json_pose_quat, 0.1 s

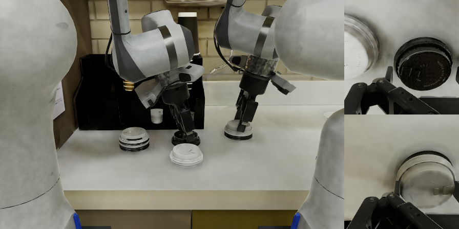R 476 -179 30, 2 24 -97, -100 9 0, 75. L 425 -15 21, 6 -23 -97, 97 26 0, 87. Camera -322 14 352, 94 1 -34, 1 -100 -1
{"right": {"position": [0.476, -0.179, 0.030], "rotation": [0.089, -0.671, 0.732, 0.081], "gripper": 0.075}, "left": {"position": [0.425, -0.015, 0.021], "rotation": [0.096, 0.605, 0.787, -0.072], "gripper": 0.087}}

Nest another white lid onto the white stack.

{"right": {"position": [0.470, -0.178, 0.049], "rotation": [0.091, -0.670, 0.732, 0.081], "gripper": 0.036}, "left": {"position": [0.423, -0.013, 0.042], "rotation": [0.095, 0.605, 0.787, -0.072], "gripper": 0.088}}
